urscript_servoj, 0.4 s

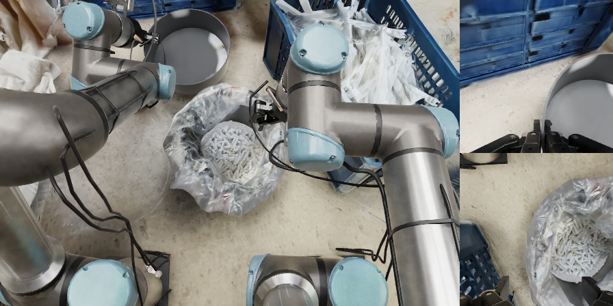R joints 86 -114 125 -102 -87 2, 325 -113 225, 4 5 -100, 9 99 5, 88. L joints 80 -66 115 -169 -99 -178, 654 218 87, 46 -24 -86, -28 -95 12, 6. Camera 14 -4 978, 32 0 -95, -1 -100 -1
servoj([1.5065, -1.9978, 2.1822, -1.7848, -1.5194, 0.0272]) # right
rq_move(0) # right
servoj([1.3965, -1.1547, 2.0102, -2.9499, -1.7262, -3.1006]) # left
rq_move(237) # left

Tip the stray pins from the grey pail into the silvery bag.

servoj([1.5154, -1.9761, 2.1892, -1.7948, -1.5225, 0.0357]) # right
servoj([1.4145, -1.1115, 1.9949, -2.9741, -1.7594, -3.0340]) # left
rq_move(255) # left
